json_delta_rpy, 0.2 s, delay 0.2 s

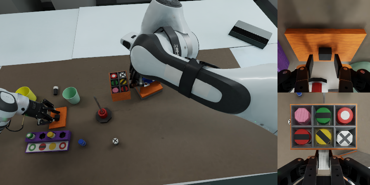R 508 -11 275, -3 31 -95, 100 8 0, 19. L 506 403 32, 3 -48 -88, 100 7 -1, 41. Camera 145 -5 810, 51 -5 -86, -10 -99 0

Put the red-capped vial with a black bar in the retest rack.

{"right": {"position": {"x": 1.8, "y": 9.4, "z": -0.4}, "grip": 0.00}, "left": {"position": {"x": -0.4, "y": -4.5, "z": 43.1}}}
